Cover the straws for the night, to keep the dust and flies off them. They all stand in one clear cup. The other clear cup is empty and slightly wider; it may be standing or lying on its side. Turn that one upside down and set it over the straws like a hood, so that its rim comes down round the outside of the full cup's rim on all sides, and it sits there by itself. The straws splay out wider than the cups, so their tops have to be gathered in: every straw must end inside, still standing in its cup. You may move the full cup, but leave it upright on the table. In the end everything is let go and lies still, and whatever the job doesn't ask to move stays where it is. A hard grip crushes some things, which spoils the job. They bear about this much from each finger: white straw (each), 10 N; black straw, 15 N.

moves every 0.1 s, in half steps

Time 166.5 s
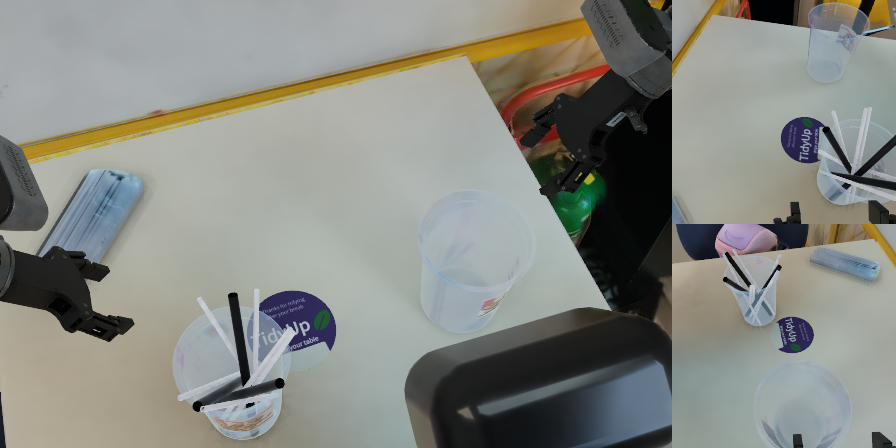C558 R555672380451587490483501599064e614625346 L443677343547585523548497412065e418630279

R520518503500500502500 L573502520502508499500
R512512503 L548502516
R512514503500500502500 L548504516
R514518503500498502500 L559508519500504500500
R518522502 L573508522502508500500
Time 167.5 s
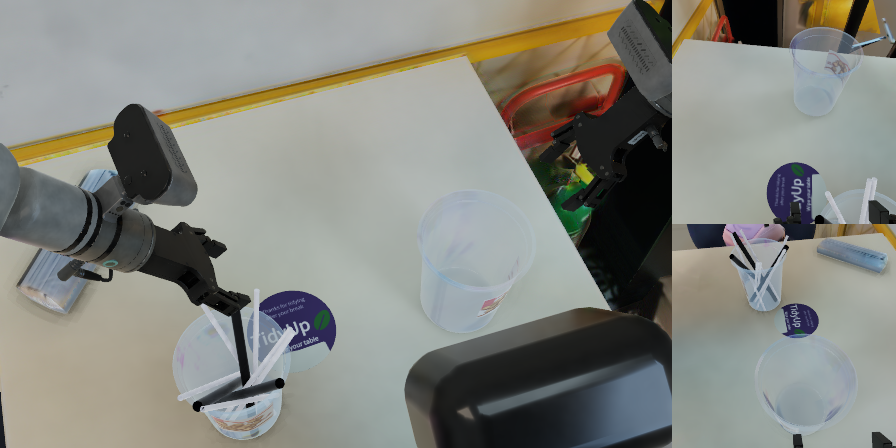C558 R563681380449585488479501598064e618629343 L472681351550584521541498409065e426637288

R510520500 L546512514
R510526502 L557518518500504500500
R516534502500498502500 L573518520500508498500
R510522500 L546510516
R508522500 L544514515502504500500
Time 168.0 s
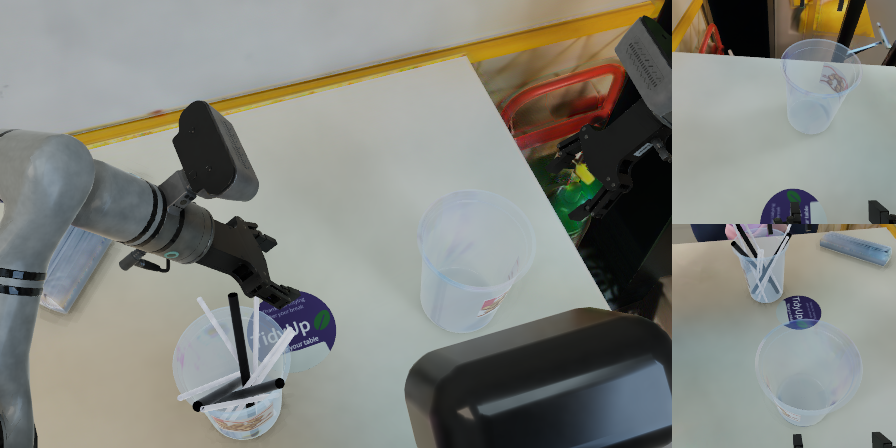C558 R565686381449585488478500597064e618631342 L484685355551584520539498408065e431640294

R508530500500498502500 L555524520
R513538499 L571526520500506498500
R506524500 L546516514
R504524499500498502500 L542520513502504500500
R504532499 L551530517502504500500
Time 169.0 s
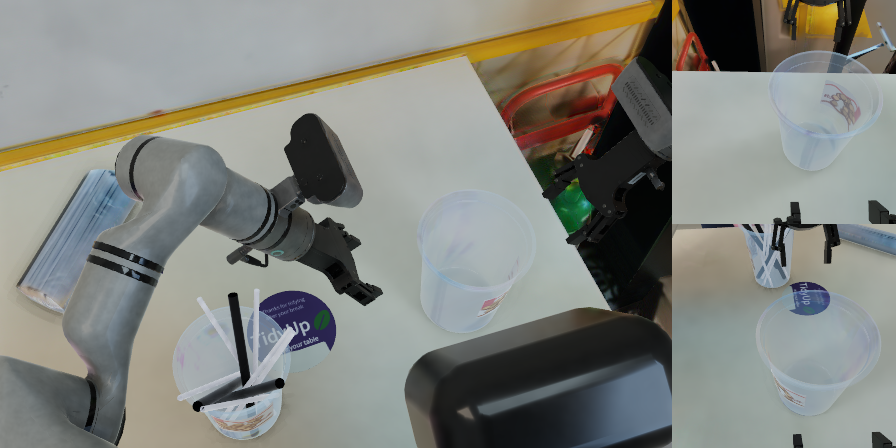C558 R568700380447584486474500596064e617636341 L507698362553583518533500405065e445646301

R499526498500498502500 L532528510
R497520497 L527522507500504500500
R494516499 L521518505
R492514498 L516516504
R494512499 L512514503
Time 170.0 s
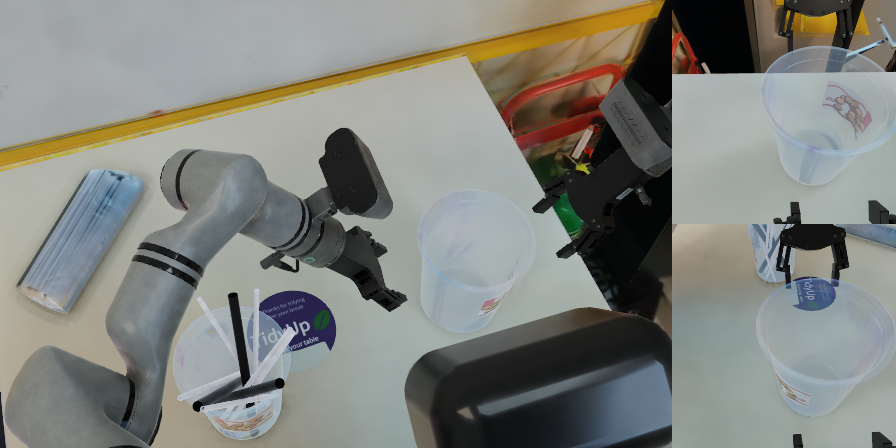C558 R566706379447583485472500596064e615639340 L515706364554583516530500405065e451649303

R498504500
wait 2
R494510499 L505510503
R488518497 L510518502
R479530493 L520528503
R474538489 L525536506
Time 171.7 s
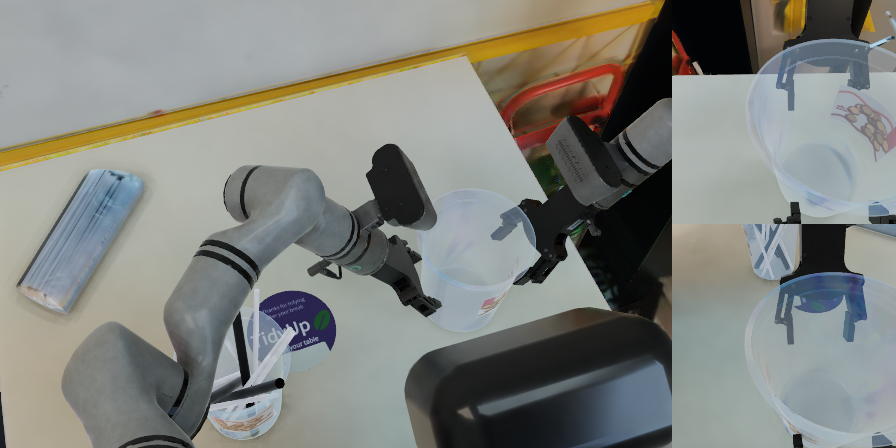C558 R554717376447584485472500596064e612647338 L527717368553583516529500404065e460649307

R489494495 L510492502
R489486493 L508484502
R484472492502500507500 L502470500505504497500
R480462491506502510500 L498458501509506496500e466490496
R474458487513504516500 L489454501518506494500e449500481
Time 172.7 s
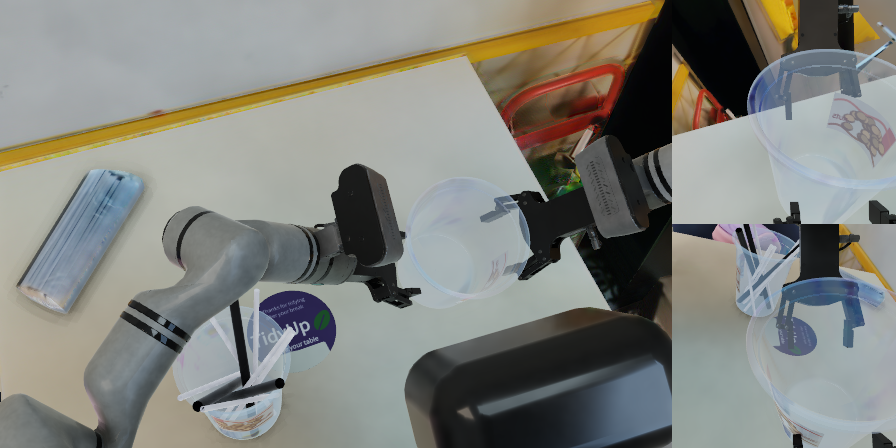C558 R546703373431572507478470593065e622655321 L519702366559572537520530407065e443654293

R463466483521496522500 L481468493527504490500
R468472486514496518500 L485474494521502491500
R478480490506498510500 L497482497510502494500
R485488492 L504488499
R491492496 L508490500
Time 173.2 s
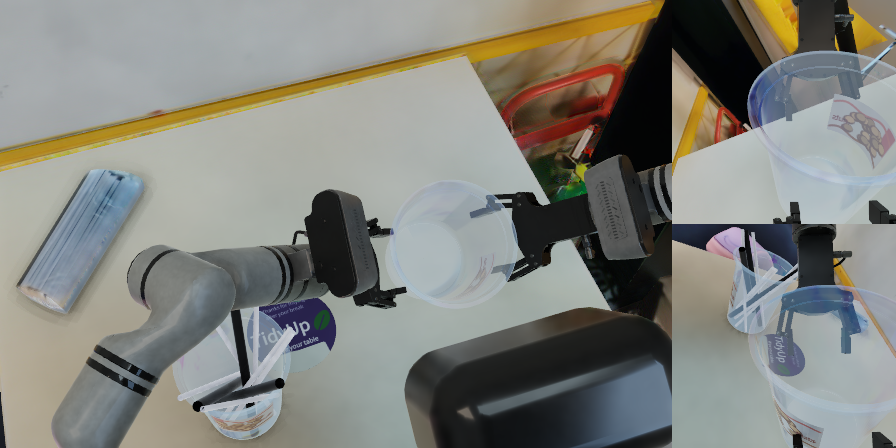C558 R543699371426566513480460590065e623659314 L515699365562566543520540411065e439657285

R491494496 L508490500
R491494494 L508490500
R491494494 L508492500
R491494494 L510492500
R491494496 L508492500
R484486492506498508500 L502482499510502494500
R476478490513496514500 L495474495516504494500
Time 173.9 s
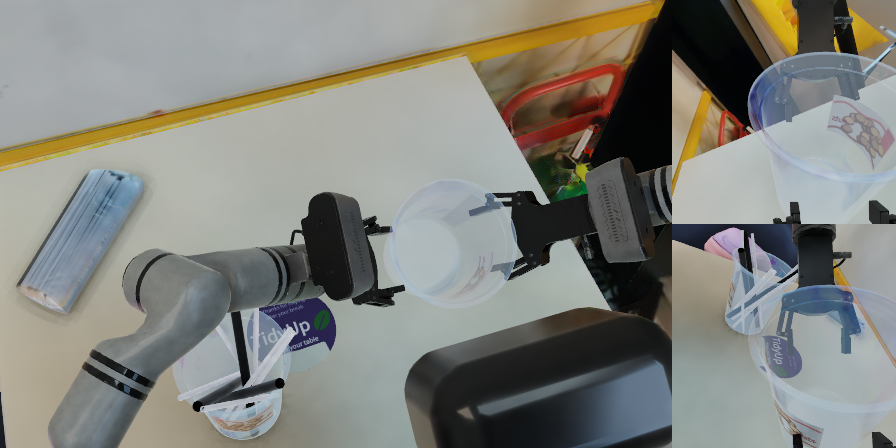C558 R542698371424564515480456588065e623660312 L515698365563564545519544412065e438658283

R465466483522492520500 L483462487525506490500
R456454479527490525500 L474454487534510488500
R452450476528490528500 L469454484536510488500
R452450476529488526500 L469452484536510488500
R452452476527488525500 L471452483534510488500
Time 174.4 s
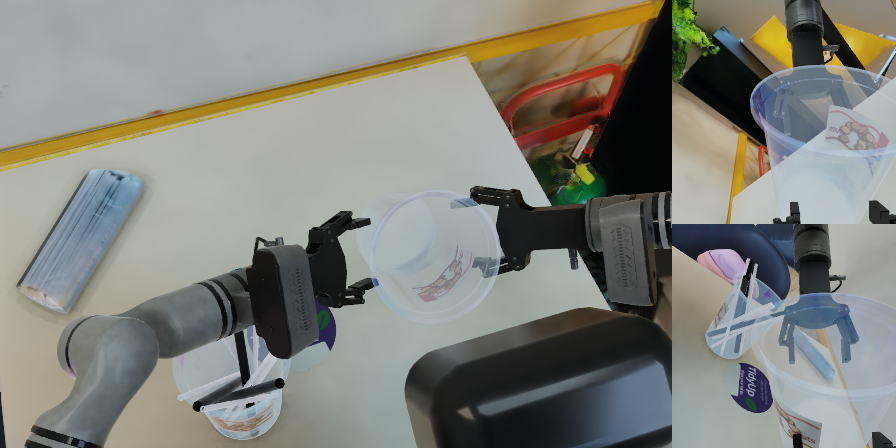C558 R533688368413544522484432571065e619667302 L507688362571544555513569429065e434662267

R452452476527486525500 L471454483532510487500
R455452474529484524500 L474454481532512489500
R459454475528482521500 L476454480532514489500
R461456476528482521500 L481454479533516492500
R463458476528480519500 L481456479533516492500
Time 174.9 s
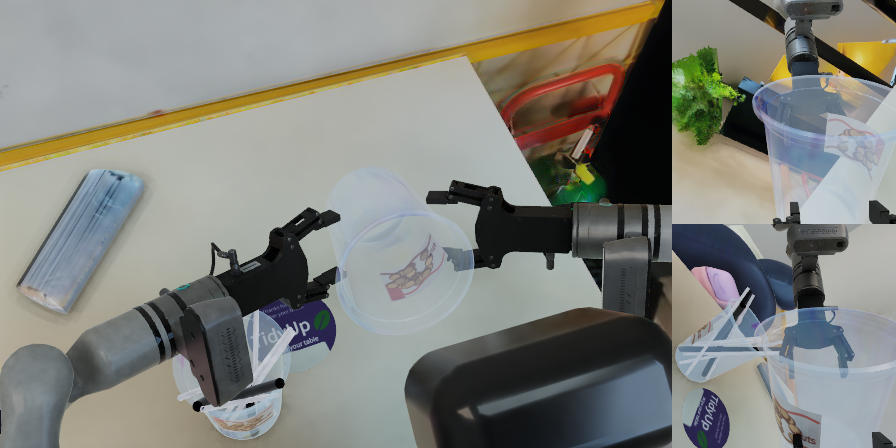C558 R524677364404522519489412547065e613671299 L498678359579523557509588453065e436664260

R465458477528480519500 L483458479533516494500
R467458477529478517500 L484458480532518496500
R468460478529478516500 L486458480532520498500
R470462478529478516500 L489460479533520498500
R473464477530476514500 L491462479533520500500
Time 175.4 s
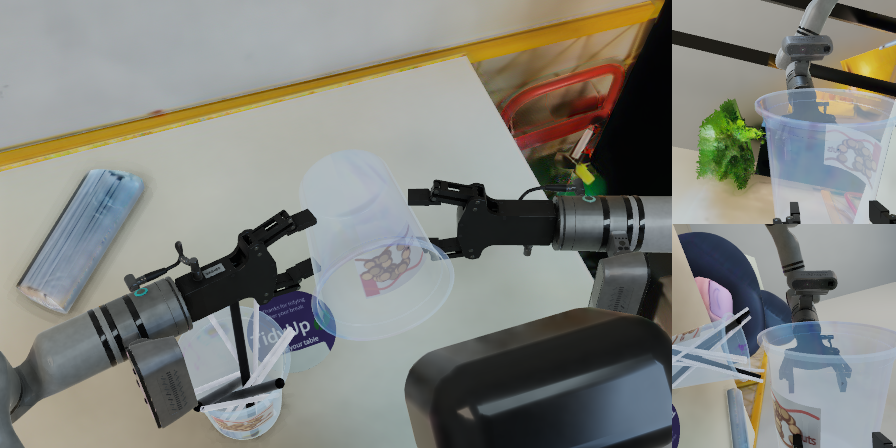C558 R518669361401508507494403522065e608672304 L492670355586508550504597478065e437664263

R475466477530476514500 L493462480532520502500
R477466478530476512500 L495464478532520504500
R479468476531474510500e495482552 L498466477532522506500
R481470477533474508500e495478554 L499468479533522508500
R481474477532474506500 L499472479532522510500
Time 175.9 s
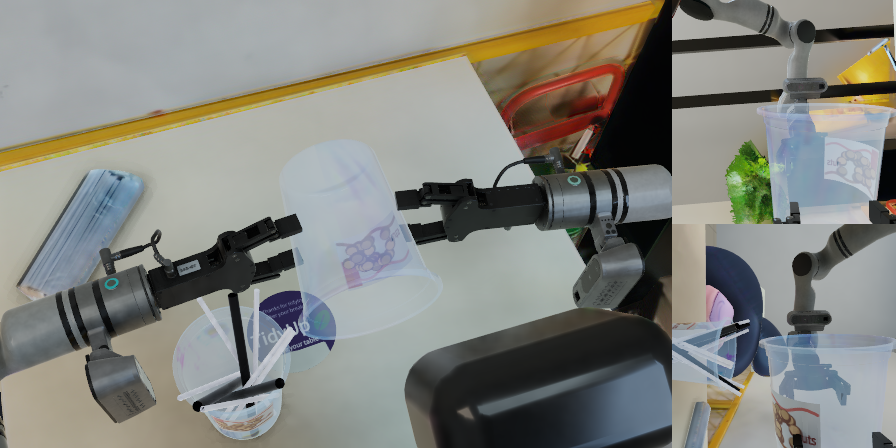C558 R513662357401499486502400490065e605668317 L489662350593500536497600509065e434659273

R482476475532474506500 L501474480531522510500
R483476477532474504500 L501476480530522512500
R485478478532474504500 L503478480530520514500
R484480480534476502500 L503480480529520516500
R486484480534476502500 L502482482529520516500
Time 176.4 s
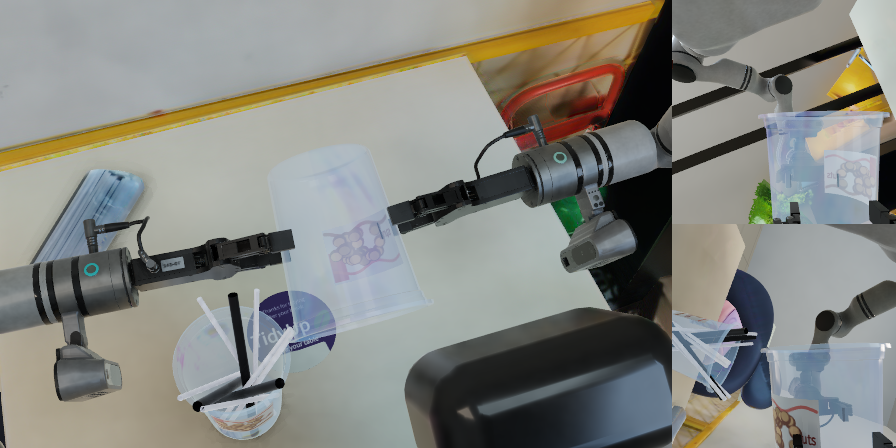C558 R511657352406503467510408463065e601661330 L487658346598504521489592536065e431651282

R486484482535476500500 L502484484531520518500
R486486482533478498500 L500486484528518519500
R486490482533478498500 L500488484528518519500
R486494482535478499500 L497492487528518521500
R485494484536478497500 L497490489528516521500
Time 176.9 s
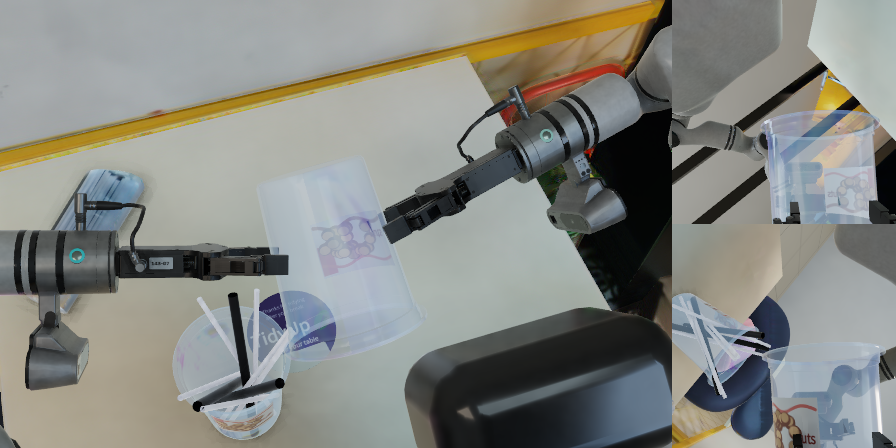C558 R509656349414517453518423439065e597653339 L485656341598518509480578560065e428643288

R484494484536480497500 L497490489528514521500
R481494485536482497500 L495492488529514524500
R477496486536482495500 L492494490529514524500
R474496487536484495500 L490494491529514526500
R470496486538486495500 L488494491529512526500e477468486
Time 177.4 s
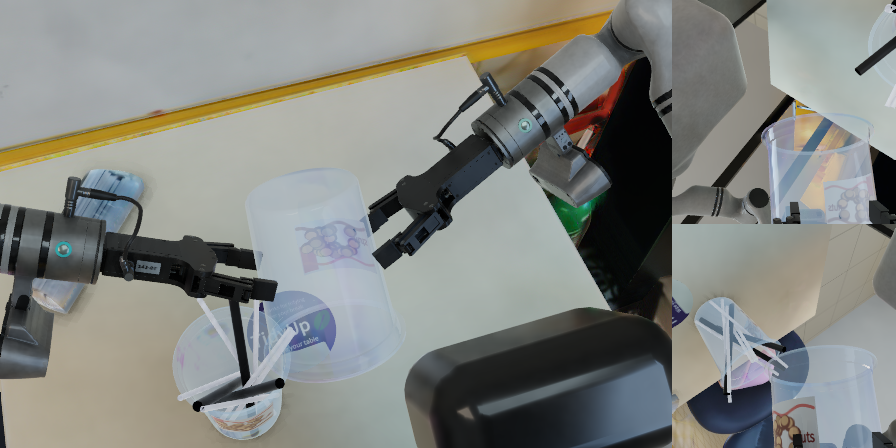C558 R506657345424539448525444421065e592645346 L481657338592539504473556578065e425637287

R466496487538486497500 L486496490529510526500e474468479
R459496490538488497500 L479496493527508523500
R455498489538490495500 L475496492527508525500
R447498489538492495500 L469500492526508527500
R443498490540492498500 L465502491528506528500
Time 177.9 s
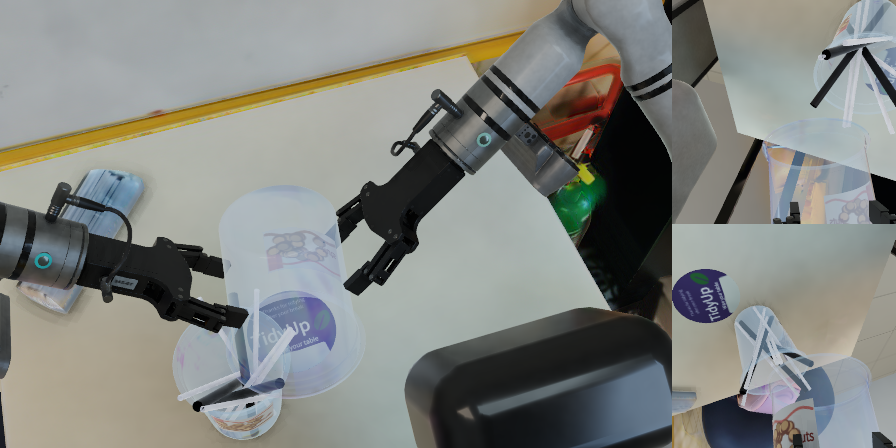C558 R500660343433560456529467410065e587639349 L474659335580559507468532589065e420631282

R439498489538494497500 L461504490526504527500
R439496489532496498500 L461504490523504524500
R447494491522496501500 L471502493516504516500
R455492491518498502500 L479500495512502511500
R459494490514498501500 L484500496510502509500e488484474
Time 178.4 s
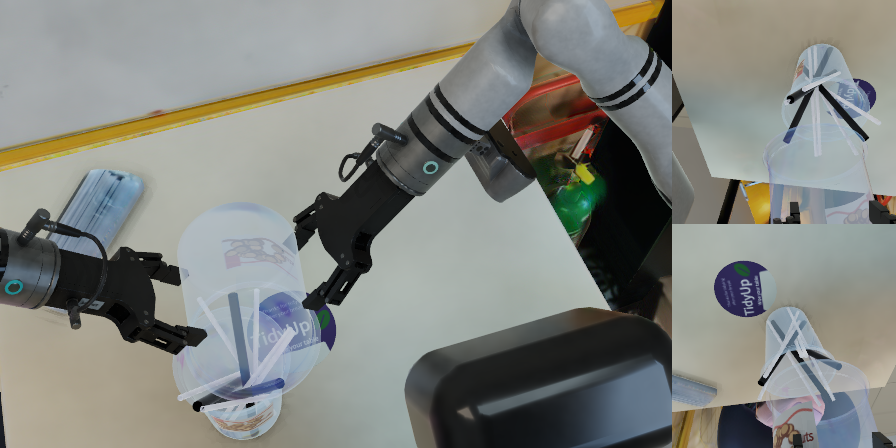C558 R489663341439574471532490406065e579634351 L464662332566573516466510594065e416628274

R463492493514498503500 L486500497509502506500e489484477
R467490492509498504500 L491496496507502504500
R471490491507498504500 L495494497507502504500
R471492491507500504500 L497496497507502504500
R471492493507500504500 L496496499505502503500
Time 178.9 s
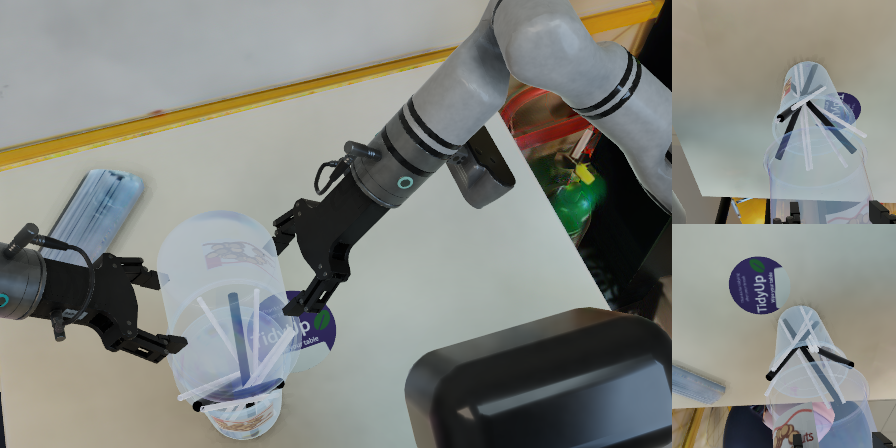C558 R485664340441577477532497405065e575632351 L459663331561577520466503594065e414625270

R471492493505500503500 L494496499505502503500
R475490494505500505500 L498496500
R481488493 L504496499
R485488494 L508494500
R485488494 L510494500
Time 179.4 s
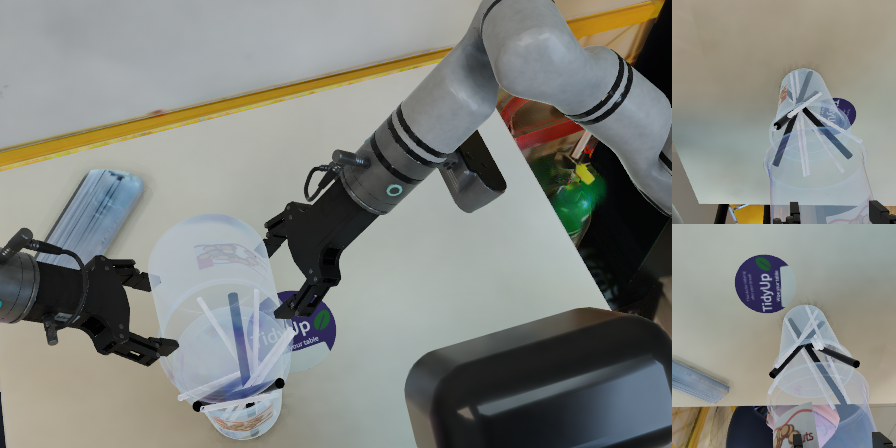C558 R483664340441578480532500405065e572630351 L457663331559578521466501594065e414625270

R484488496 L510494500
R484488496 L510494500
R485488494 L510492500
R485488494 L510492500
R486488497 L510492500
R479488509498498500500 L502498515502502490500
R469488523498498493500 L493502527502502484500
R466490529497500489500 L491510535499502481500
R467494531497500487500 L491512537499502481500
R472498522498500491500 L497512528500502485500
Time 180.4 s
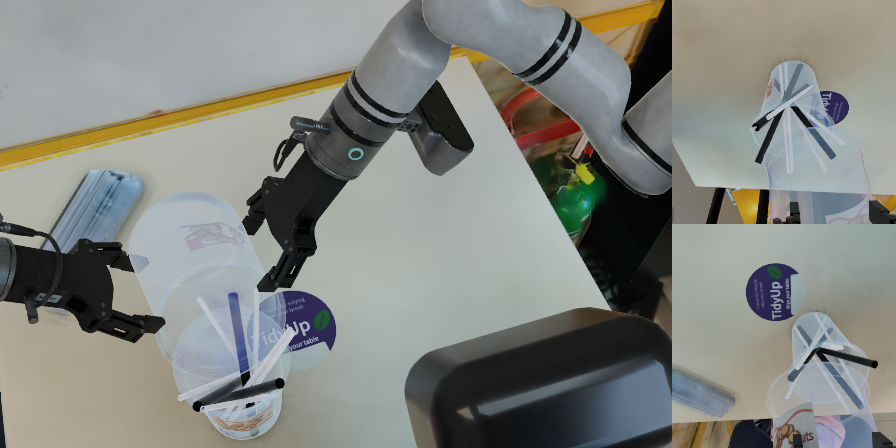C558 R479664347450584478532495406065e564622350 L453666338567571521466505594065e416626276

R477502509499500496500 L502512517500504490500
R487504503494500500500 L512506509498504493500
R494502499491500504500 L517500504493502496500
R499502496488502505500 L522496501490504498500
R499502496488502505500 L522498501492504498500
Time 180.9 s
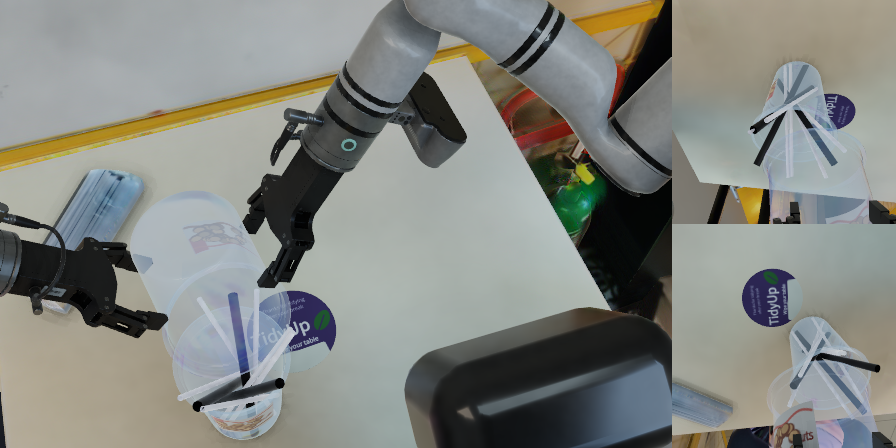C558 R479667349451583474532490406065e562621349 L454669340569571517466511593065e418626281

R501502494488500505500 L522498501492504498500
R502502492488500507500 L523496500492504498500e501486511
R505502489490500508500 L528494497494504500500e499486504
R505500487491502510500 L528488495495502503500
R508500484493502513500 L531488491497502505500
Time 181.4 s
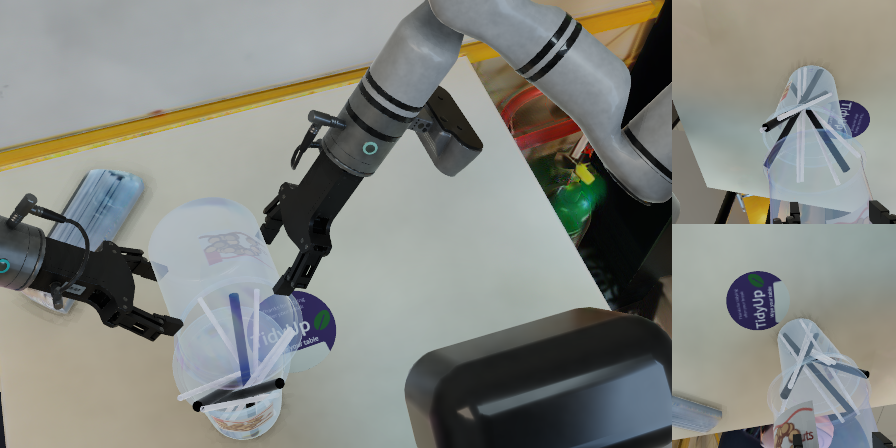C558 R483669347448580468532483407065e567626350 L457670338566575510466518592065e418623283

R509500482492502515500 L532488489497504505500
R507500481494502517500 L528488488498504508500
R505500479495502519500 L528486486500504510500
R501500478495502519500 L524486485501504511500
R498498477495502519500 L520488484501504511500
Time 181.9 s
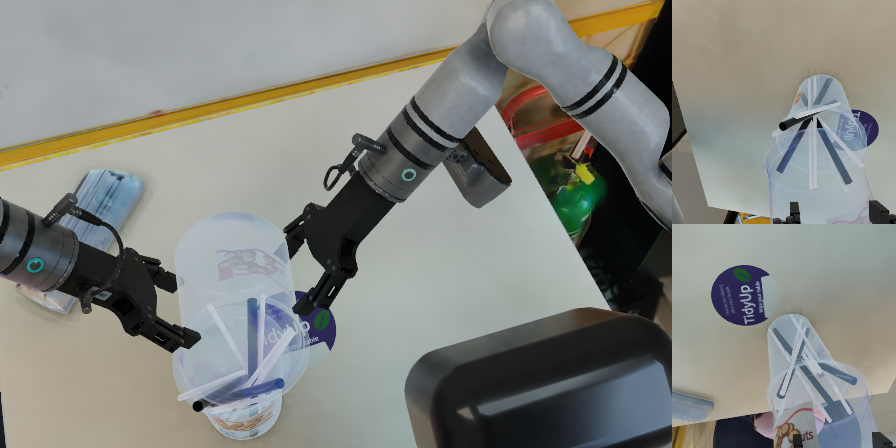C558 R487672343440572467533484407065e577637349 L462669334557582506465517592065e417621281

R493496478497502520500 L516488484504504509500
R491496477500502518500 L514488485504504507500
R487494478502502515500 L510490484507502506500
R484494480505500514500 L508492484507502504500
R480494481506500510500 L504494484508502500500
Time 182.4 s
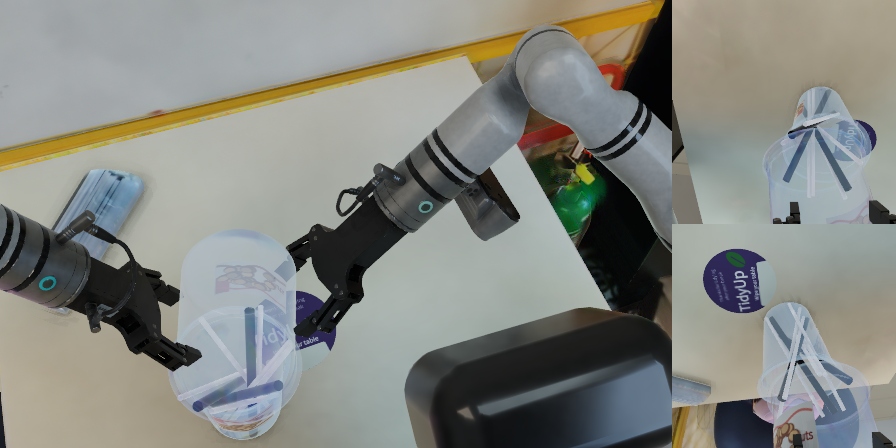C558 R487673338433567469533490406065e582645346 L462669330549586509465510593065e415620276

R476492480506500508500 L500498485511502499500
R474490481509500504500 L497500487512502495500
R473490483510500502500 L497500487512502493500
R475488485511500499500 L496502491513502489500
R476488488511500497500 L498504493512502486500
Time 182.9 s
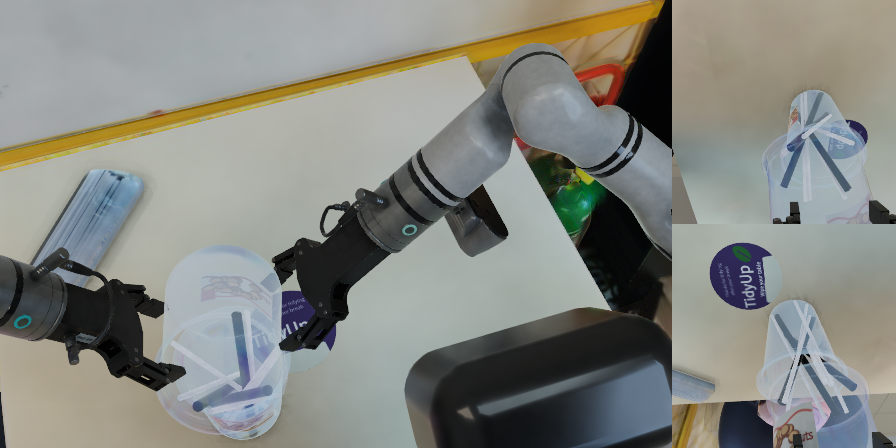C558 R484674336434571475532497405065e579644346 L458670327552584517467502594065e413624266

R478488490512498495500 L500508494512500484500
R477488492514498493500 L501508496513500483500
R479488495513498491500 L502510499513500483500
R481488495513498491500 L504510501513500481500
R479490495515498491500 L504510501513500481500
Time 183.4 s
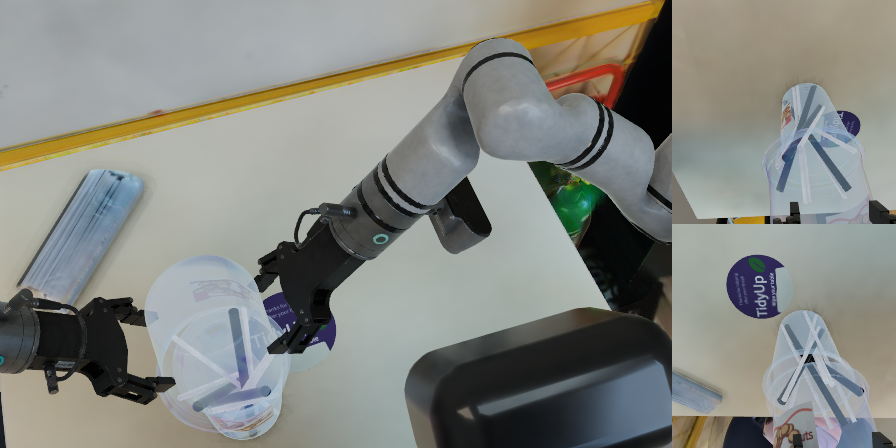C558 R481674335443581484532504405065e572637348 L455674327560576525467495594065e414631258

R479492495515498491500 L504510501513502481500
R484494498510498494500 L509506504512502484500
R490496500506498500500 L515504506509500490500
R493498502 L516500508506500493500
R495498505 L518498511
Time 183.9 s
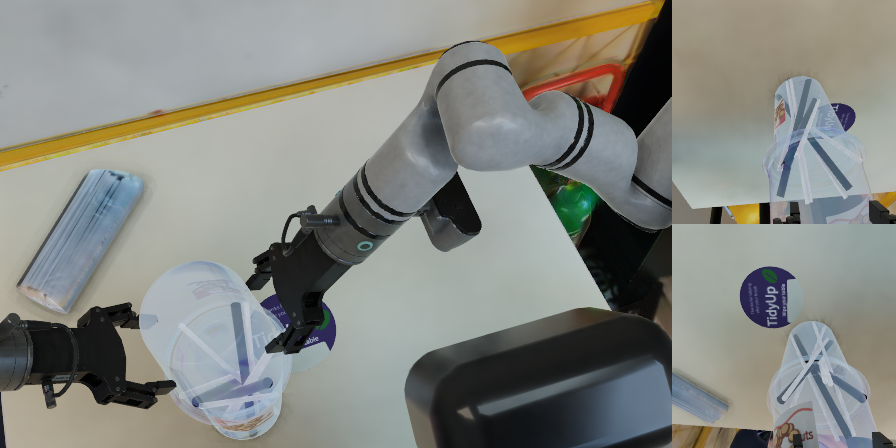C558 R481675336448585489533509406065e568633349 L455677328565570530466491593065e415636255

R495500505497500505500 L518500511499502498500
R493502504494500507500 L516500510
R489498501496500507500 L513496507
R490498500494502507500 L513496505496502499500
R490502500492500508500 L513500505494502500500
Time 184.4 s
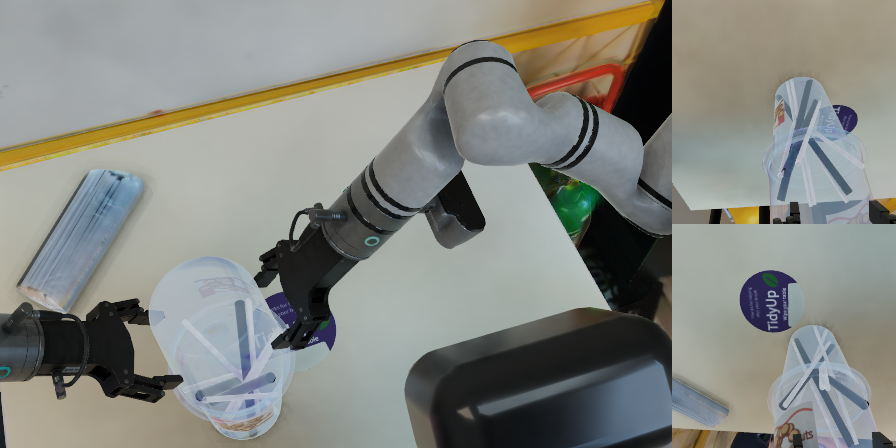C558 R482677338447584487533507406065e570635348 L456679329564571528465494594065e415636258

R490504500489500510500 L513500507494504500500
R488500499489502510500 L511498505496502501500
R488494497494500507500 L512494503
R487490495497500505500 L510494502
R487490495 L510494502
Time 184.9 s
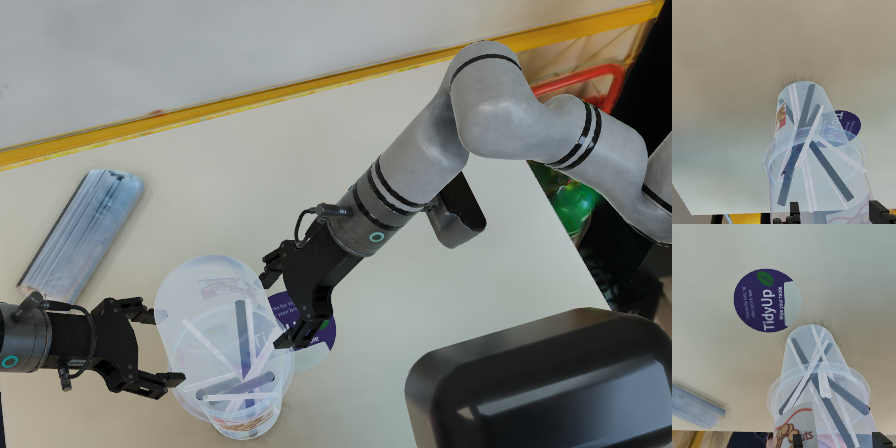C558 R482679339445582484533503406065e572638348 L456680330563574526466497594065e415635260

R487488495 L510492500
R487488495 L510492500
R487488495 L510492500
R487488495 L510492500
R487490495 L510492500
R489494495497500505500 L510498502
R490500498496500507500 L510502502499502498500
R492504498494500507500 L510504502496502499500
R492500498494500507500 L508500502
R492500498497500505500 L508502502
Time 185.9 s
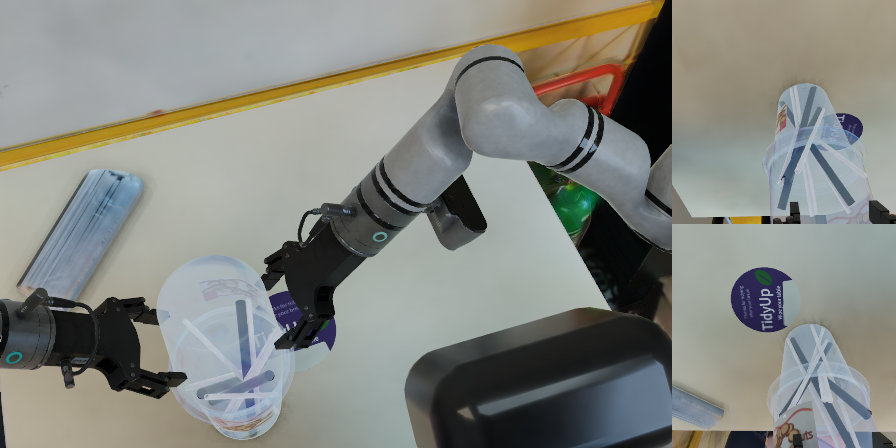C558 R482680339444581482533502406065e574640347 L457681330562574524466498594065e415635262

R494504499497500505500 L508506502498502500500
R494506499495500505500 L506506501
R494506499495502505500 L506506501
R500500500500500500500 L500500500500500500500
R500500500500500500500 L500500500
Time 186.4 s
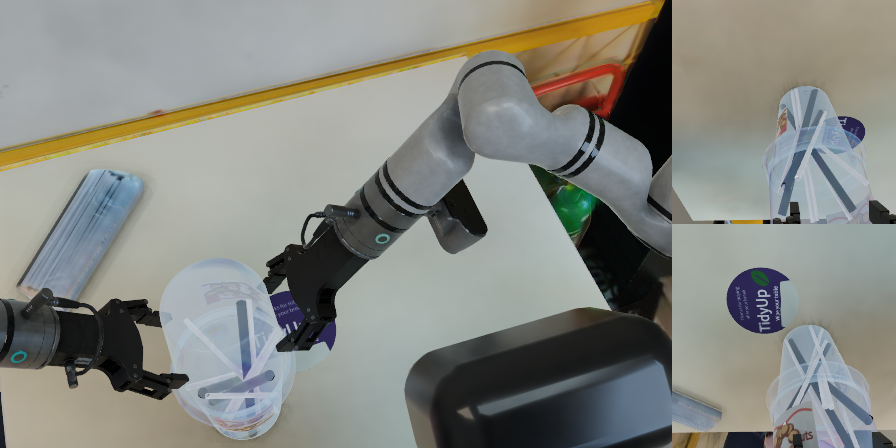C558 R482682339443580480533500406065e575642347 L457683331562575523466499594065e415635263

hold
hold
hold
hold
hold
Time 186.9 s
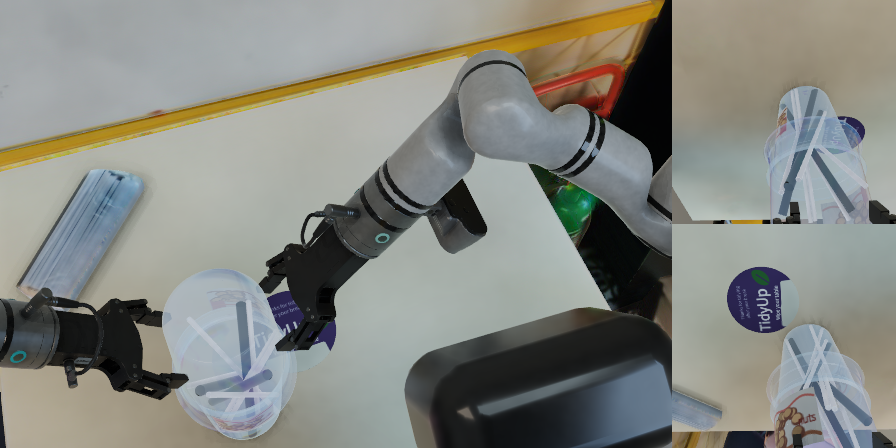C558 R482682339443580480533500405065e575642347 L457683331562575523466499594065e415635262

R504500501 L496500499
R510500502 L490500498
R517498506 L483500494
R522498510 L478500490
R529488507 L473492485
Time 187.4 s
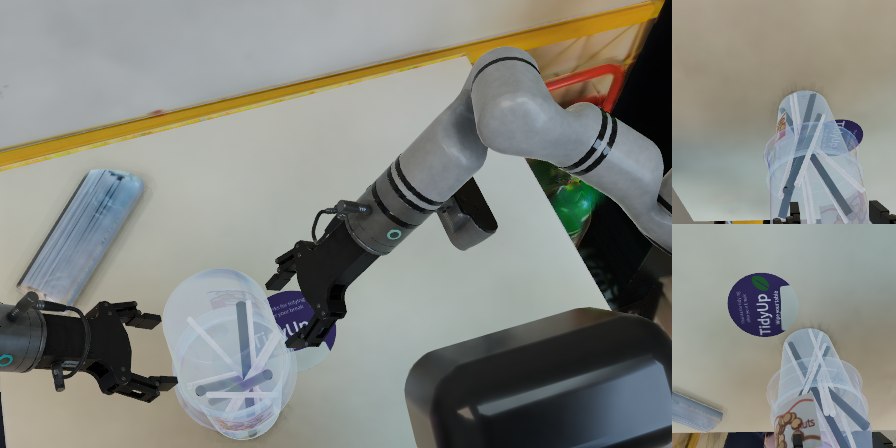C558 R486682340442579480533500406065e578642347 L453682330562575523466499594065e415634262

R534478502 L472480479
R535460492 L479462470
R535450484 L484450463
R525454482 L492456467
R518466486 L494468474
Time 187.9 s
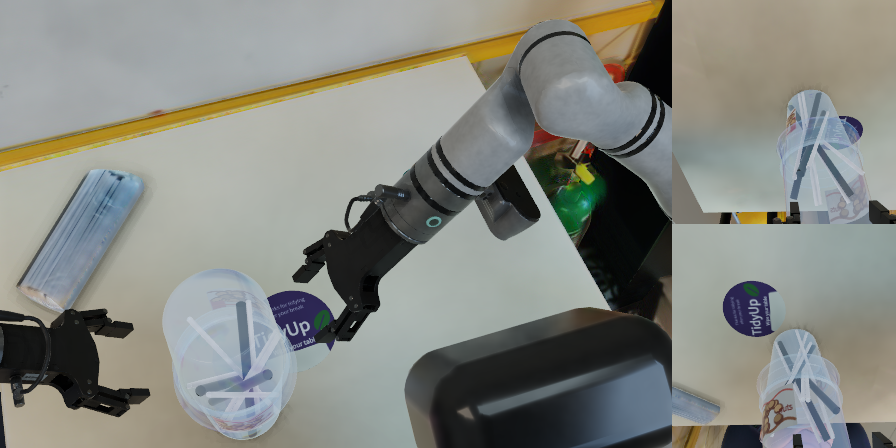C558 R492673337442579480532499405065e582639349 L450673323562575524466499594065e413629257

R510482494 L498484485
R504494499 L498496493
hold
hold
hold
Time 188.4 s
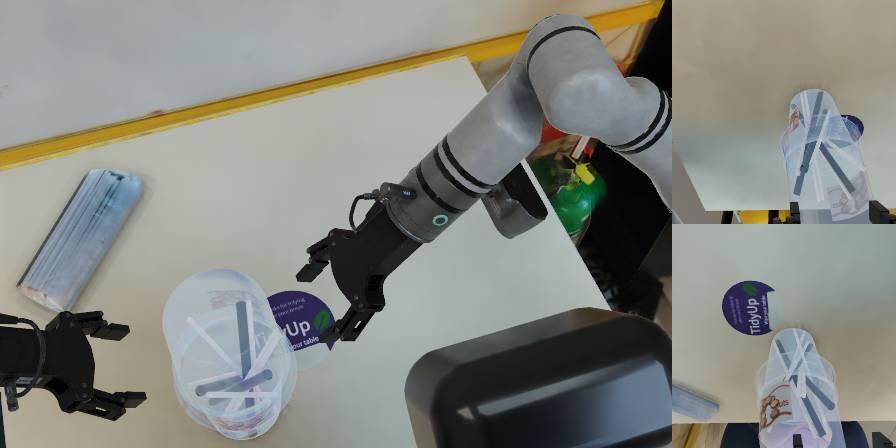C558 R494671336442579480533500405065e582637349 L450671322562575523466499594065e413628256

hold
hold
hold
hold
hold
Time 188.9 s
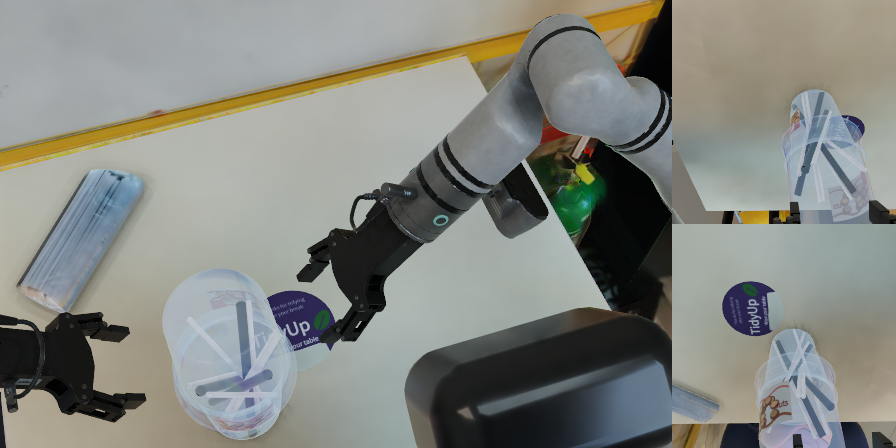C558 R494671336442579480533500406065e582637349 L450671322562575523466499594065e413628256

hold
hold
hold
hold
hold
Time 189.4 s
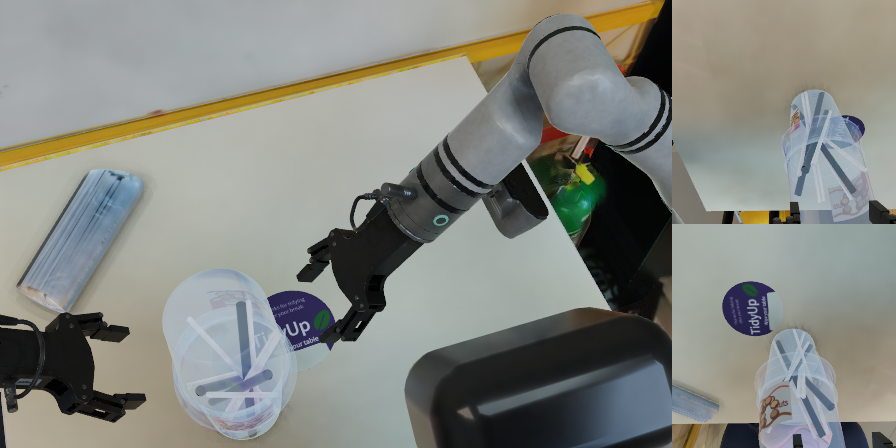C558 R494671336442579480533500406065e582637349 L450671322562575523466499594065e413628256

done
